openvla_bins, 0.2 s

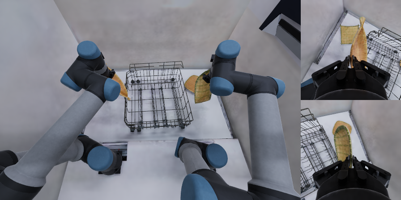R 357 -90 713, 27 33 91, 91 21 -34, 8. L -260 -115 756, -8 27 96, 87 -46 20, 9. Camera 934, -1 -53 -85

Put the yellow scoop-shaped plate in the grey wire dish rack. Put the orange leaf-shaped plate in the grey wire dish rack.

128 128 128 128 128 128 1 152 113 140 122 127 112 1
